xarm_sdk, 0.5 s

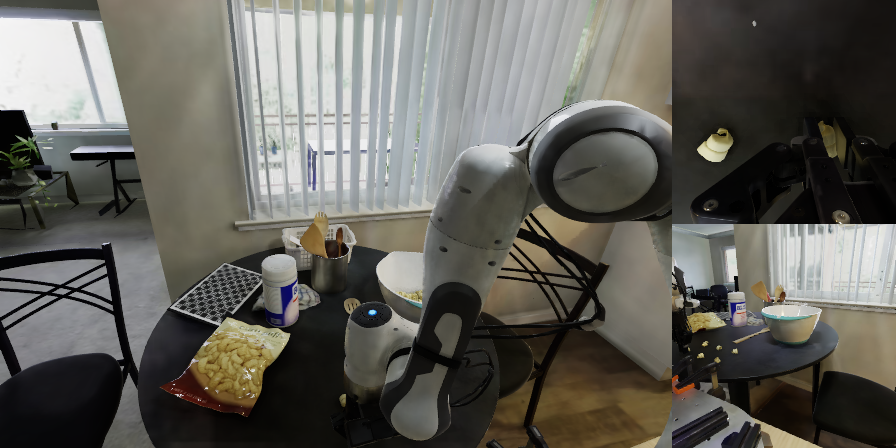R 315 333 24, 1 0 -100, 4 100 0, 16. Camera -89 521 736, 87 -26 -42, -28 -96 2
arm.set_servo_cartesian([314.9, 332.9, 23.5, -179.9, 0.6, 177.8])
arm.set_gripper_position(152)

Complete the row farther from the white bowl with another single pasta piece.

arm.set_servo_cartesian([321.0, 338.3, 17.6, -179.7, 0.6, 177.6])
arm.set_gripper_position(31)
